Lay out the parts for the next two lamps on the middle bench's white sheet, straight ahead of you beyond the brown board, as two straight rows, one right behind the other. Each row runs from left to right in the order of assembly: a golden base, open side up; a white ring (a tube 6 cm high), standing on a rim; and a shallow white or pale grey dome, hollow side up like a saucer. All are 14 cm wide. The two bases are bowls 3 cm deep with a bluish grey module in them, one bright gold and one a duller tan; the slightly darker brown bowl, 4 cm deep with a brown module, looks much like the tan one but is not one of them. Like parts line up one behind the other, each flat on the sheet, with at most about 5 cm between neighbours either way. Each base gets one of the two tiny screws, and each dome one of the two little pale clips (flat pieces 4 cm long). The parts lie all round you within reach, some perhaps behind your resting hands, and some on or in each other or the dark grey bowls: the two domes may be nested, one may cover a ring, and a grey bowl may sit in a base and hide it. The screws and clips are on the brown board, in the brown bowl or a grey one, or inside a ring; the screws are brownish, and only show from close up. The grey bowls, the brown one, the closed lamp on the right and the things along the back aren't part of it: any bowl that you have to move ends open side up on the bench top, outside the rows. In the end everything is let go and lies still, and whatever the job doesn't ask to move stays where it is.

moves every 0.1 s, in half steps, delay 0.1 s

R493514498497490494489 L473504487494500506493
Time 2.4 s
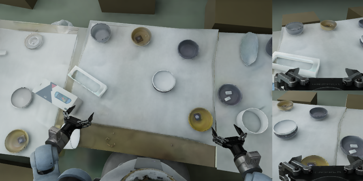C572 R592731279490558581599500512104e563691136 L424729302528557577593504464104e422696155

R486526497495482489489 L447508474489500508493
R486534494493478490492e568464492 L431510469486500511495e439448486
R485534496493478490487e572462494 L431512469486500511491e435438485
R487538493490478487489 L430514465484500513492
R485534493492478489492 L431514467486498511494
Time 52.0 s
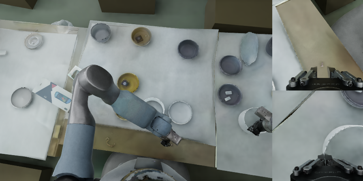C572 R639765275499600500572501570004e639642199 L537775257526594478434501425024e451651306

R503482503
R501484501
R501482504
R501482504 Le508488500
R503488503 Le508488500
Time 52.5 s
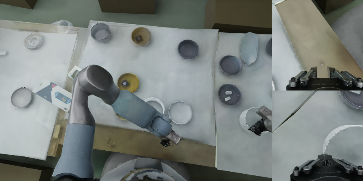C572 R639762275499600500572501570004e639641198 L537776257526594478434501425024e451651306

R503492503
R501496501
R503496503
R503496503
R503496503
R501496501
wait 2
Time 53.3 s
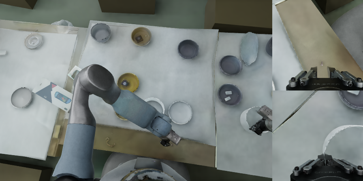C572 R639761276499600501572500570004e639640198 L537776257526594478434501425024e452650306

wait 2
R477490511500494500497 L504520496
R453480523500486500497 L510540490
R433482534501480501497 L509542489
R429488533500480503497 L509532492
R429494533500480503497 L506522497
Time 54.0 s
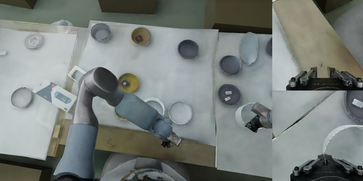C572 R631757280500600500565500576004e639643199 L538782256526594478434501425024e455654306

R430496534501480501497 L501514499
R429498533501478501497 L500508503500500500477
R430500532501478501497 L501504501500500500477
R432500533500480503497 L500502500500500500486
R432502530499482501497
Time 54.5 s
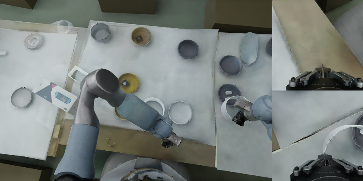C572 R615756288499600500549500587004e639651206 L539784256526594478434501425005e456656305

R430502532500480500497
R432502530500480500497
R440502525500484500497 L499472499
R450500521500488500497e481566518 L499440499
R454500519500490500497e481564515 L506420503
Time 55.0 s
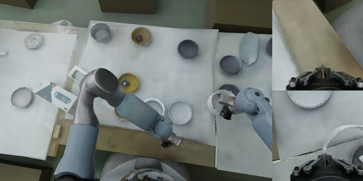C572 R600756295500600500534500594004e637661215 L538781255526594478434500425005e455655305

R460506508500494503497 L506444503
R459504515500488500497 L504476501
R443504525499482501497e489510547 L500494500
R427504532500480503497e486508558
R439504532500480500497
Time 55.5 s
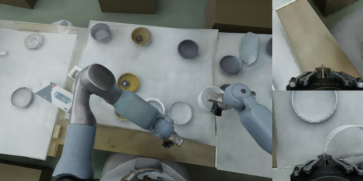C572 R588757300499600500523500597004e632671222 L539772255526594478434501425005e453649306

R435504527500480500497
R435504530500480500497
R435506530499480501497
R435506530500480503497e478498561 Le506490500
R436508529500480500497e479490562 Le506490500
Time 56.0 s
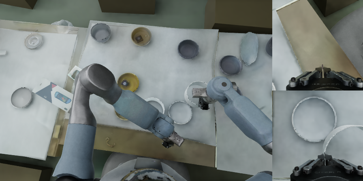C572 R572757308499600500506500600004e627676236 L539772255526594478434501425005e453648306

R440506530501478499497
R435506530500478500497
R439508529499480501497
R437508530500480500497e467488563
R439508529499480499497e467480563
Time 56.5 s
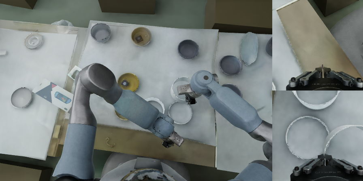C572 R556759315498600500487500599004e619677250 L539772255526594478434501425005e454647306

R439508532499480499497
R437510530500480500497
R439512529500480500497
R439512529500480500497e457480556
R439512529500482500497e454472559
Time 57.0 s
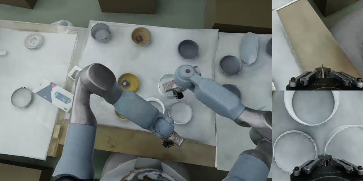C572 R540761323498600499470500595004e609676264 L539772255526594478434501425005e454647306

R444512532500482497497
R443516530499482499497
R449518525500484500497
R466514519500488500497e468480531
R479520512500492500497e477476525
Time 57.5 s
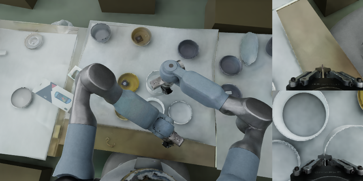C572 R526764329499600499456500590004e597673275 L539772255526594478434501425005e454647306

R490524513
R491528503499496499497
R489524500
R489520500e489490511
R492516500e491484511
